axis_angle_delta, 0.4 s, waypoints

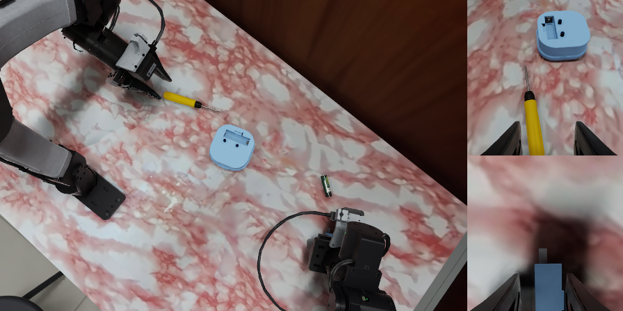R 229 -198 15, 30 15 -94, 44 -90 0, 34. L 264 277 108, 13 -78 -62, -98 -17 2, 40. Camera 150 0 757, 14 10 -99, 61 -79 0

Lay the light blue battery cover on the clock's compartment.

right position: 0.3 -0.1 -0.3; rotation: -0.41 0.40 0.82 0.4; gripper: 2.3
left position: 0.0 0.0 0.0; rotation: 0.72 -0.68 -0.15 0.1; gripper: 4.1
